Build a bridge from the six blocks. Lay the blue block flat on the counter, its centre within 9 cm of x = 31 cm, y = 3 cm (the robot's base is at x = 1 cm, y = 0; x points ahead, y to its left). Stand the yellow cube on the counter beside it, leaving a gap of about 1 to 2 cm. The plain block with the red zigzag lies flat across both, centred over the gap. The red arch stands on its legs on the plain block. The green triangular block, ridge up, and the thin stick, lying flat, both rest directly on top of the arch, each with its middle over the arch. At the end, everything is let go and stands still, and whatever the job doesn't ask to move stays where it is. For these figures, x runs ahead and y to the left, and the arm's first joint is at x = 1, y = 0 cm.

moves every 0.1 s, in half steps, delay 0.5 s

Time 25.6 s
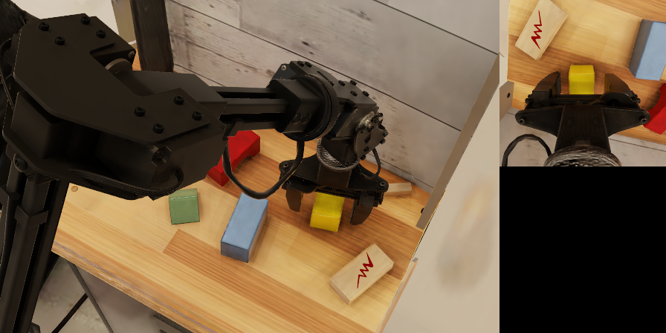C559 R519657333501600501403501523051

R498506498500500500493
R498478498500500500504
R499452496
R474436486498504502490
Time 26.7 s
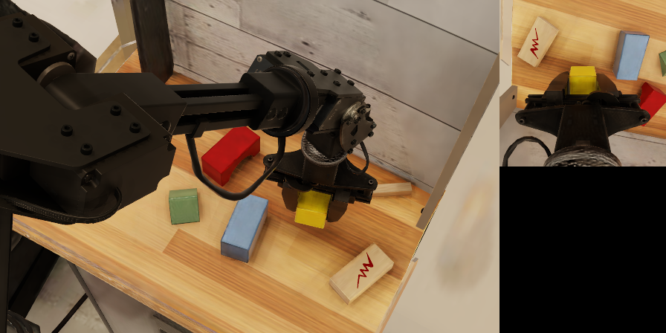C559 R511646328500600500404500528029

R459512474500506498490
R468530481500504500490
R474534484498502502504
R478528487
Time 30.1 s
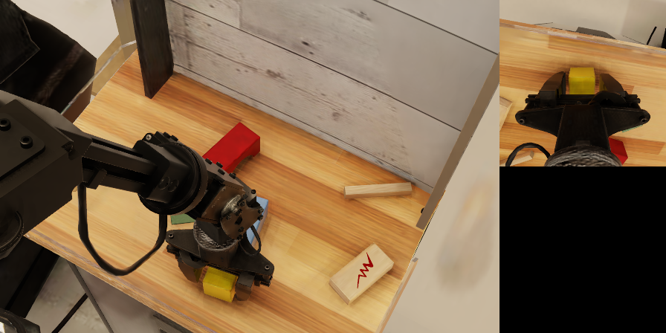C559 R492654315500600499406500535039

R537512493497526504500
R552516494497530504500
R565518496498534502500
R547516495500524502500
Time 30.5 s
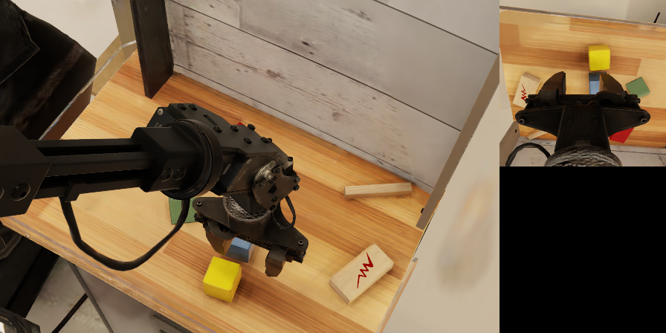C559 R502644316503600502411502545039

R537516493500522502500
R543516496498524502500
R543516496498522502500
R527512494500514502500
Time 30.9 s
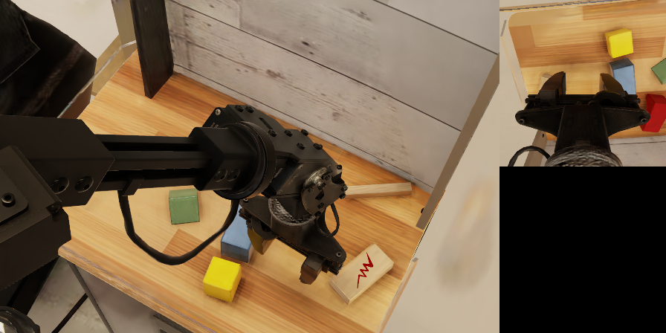C559 R512647316502600501422501562039

R521512497500510502500
R518514499500510500500
R518514499500508500500
R514512500500506500500
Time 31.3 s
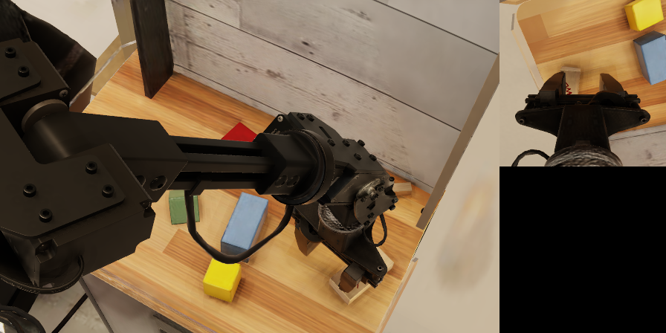C559 R521650315502600501433501574039

R514508500500508498500
R514508500500506498500
R504504501500500500500
R494502501500494502500
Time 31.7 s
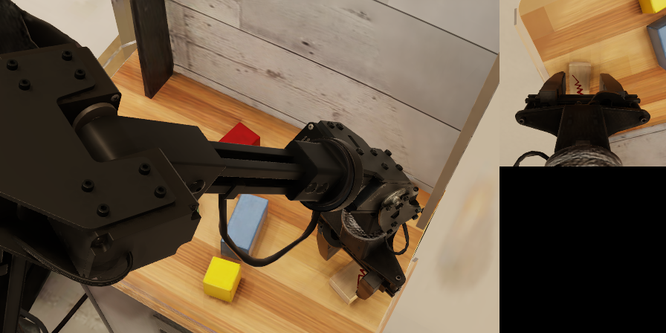C559 R523653315501600500436501577039

R494500501
R496500501
hold
hold
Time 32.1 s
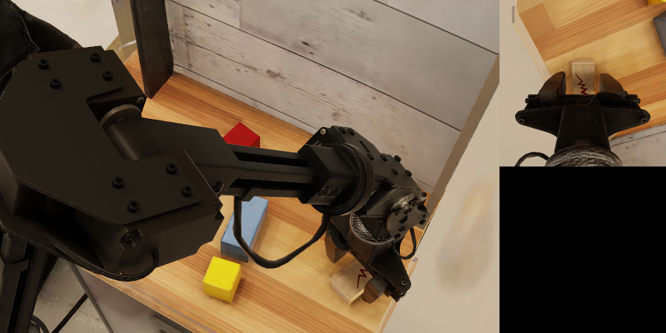C559 R525654315501600500439501579039

hold
R492516501
R484534500499500504500
R486536498
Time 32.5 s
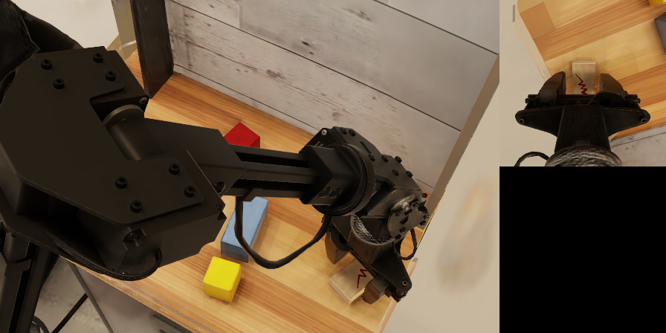C559 R525654315501600500438501578039

R492532499
R496516499500498500481
R496508499500498500481
R496504501500500500489
R494504499500500502493
R496504499500500502493
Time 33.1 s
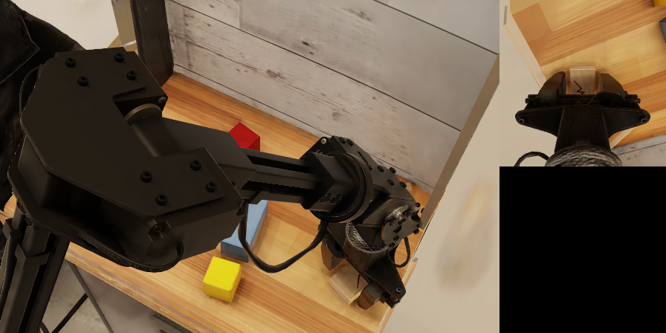C559 R524659315500600499438501578039

R496504499500500502493
R477482503500490502490
R459460504500480502490
R442458507500470498490
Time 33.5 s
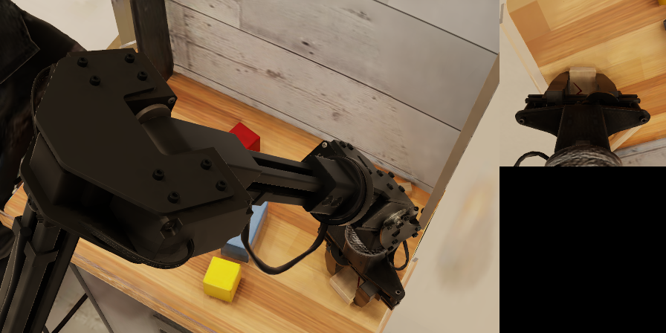C559 R524660315501600500437501578028

R435460513503464496490
R428468509502462498490
R430472508502464498490
R456480508502476498490
R463484507500480498490
R459486504500480498490
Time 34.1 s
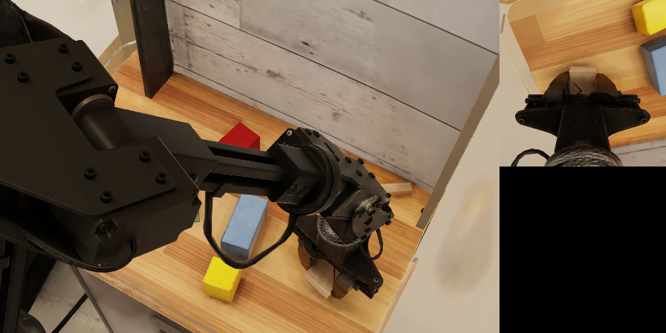C559 R514654315500600499424500565028

R457486504502478498490
R467488505502482498490
R473494504500488500490
R477500503500490500490
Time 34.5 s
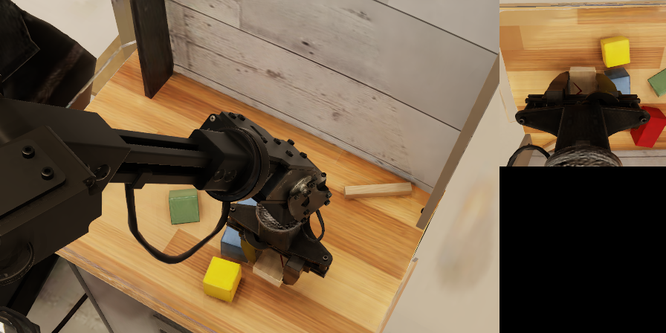C559 R503650317500600500413500548028

R480502501500490500490
R484502500502492498490
R484502502502492498490
R486500500500494500490
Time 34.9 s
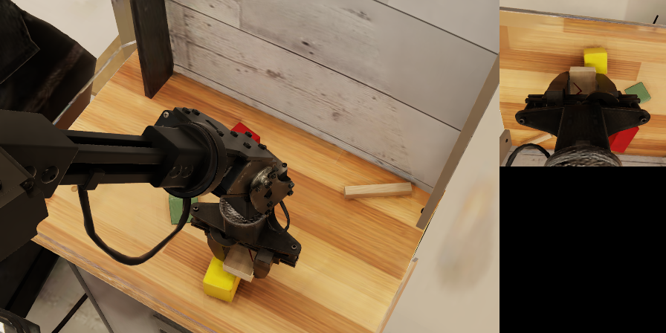C559 R497649317500600500408500539028

R495498503500500498490
R504498503502506498490
R504498501
hold
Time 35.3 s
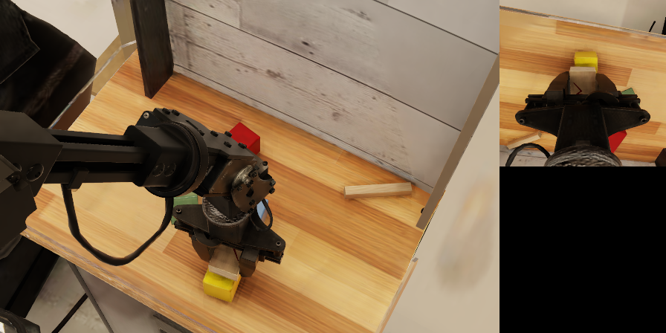C559 R494650317501600500406501535028

hold
hold
hold
R501508494498504500490
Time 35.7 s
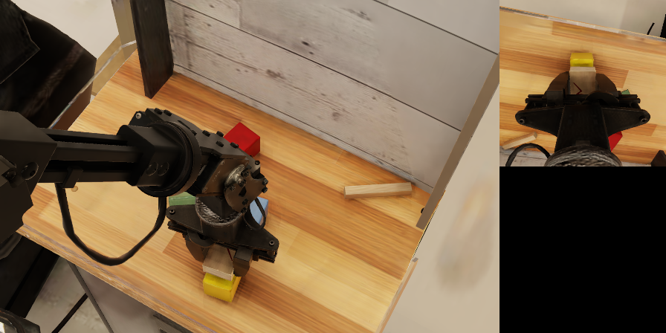C559 R493650317501600500406501534028

R500518490498506502490
R497518491
R497514493
R497510495497500504514
R497508495498500502511
R496506497498500502508
R497506495
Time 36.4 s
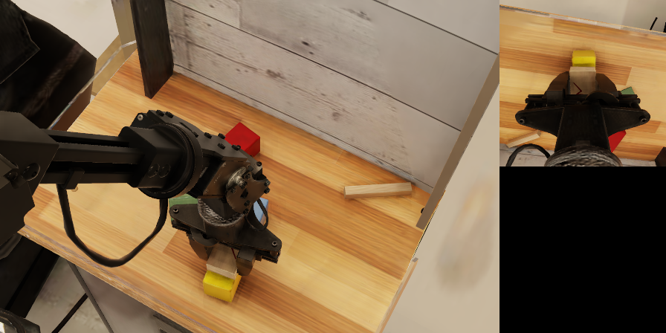C559 R494651317502600501407501537028

R497504495
R496504497
R498478512500500500500
R502450529502502498500
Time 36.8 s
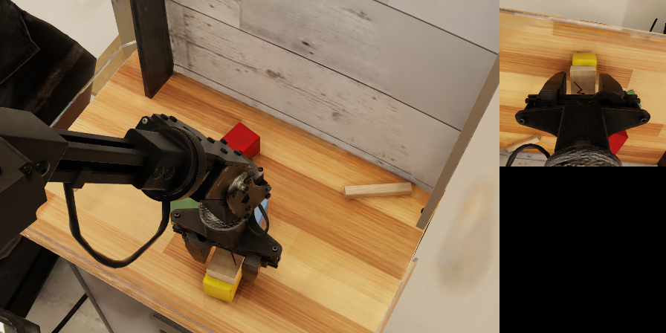C559 R494652317502600501407501537038

R502456553502510500507
R501472577500518500508
R493492560496512501505
R491504557495510503508
R494504564495518503507
R496504568498518502500
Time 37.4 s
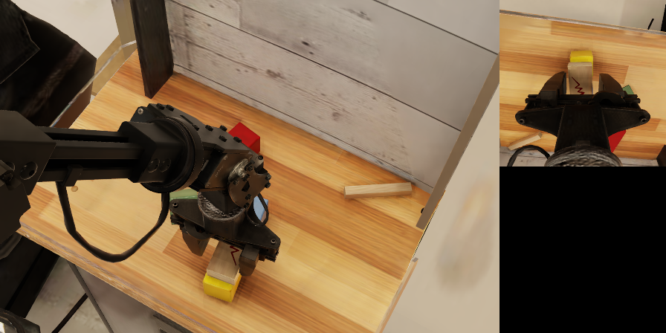C559 R495646322502600502409501542041

R494510564498516502500
R496516556496514501500
R493516547496510501500
R492514537496508501500
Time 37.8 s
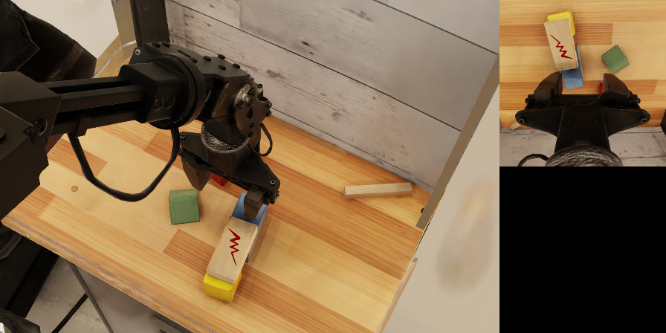C559 R495644335501600502417500555051

R495508519
R496514512498500502500
R496518512498502502500
R498520512
